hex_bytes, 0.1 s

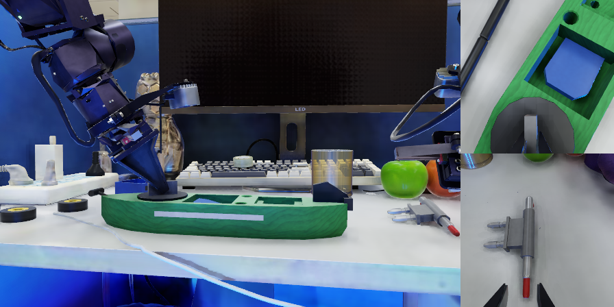R 254 51 377, 18 50 85, 98 1 -21, 21. L -88 54 440, 53 82 23, 38 1 -92, 8. Camera 111, 0 4 100, 100 0 0

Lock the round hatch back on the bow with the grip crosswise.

800800800800800800C1780580480488A7FF739FFF
